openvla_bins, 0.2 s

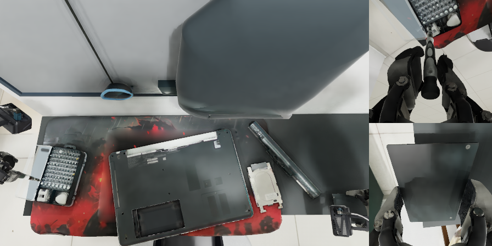R 471 234 689, 1 21 98, -3 -98 21, 78. L -385 111 559, 5 39 92, 83 49 -26, 16. Camera 760, -1 -33 -94

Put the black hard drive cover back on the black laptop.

104 120 115 119 128 129 128 128 128 128 128 128 128 0
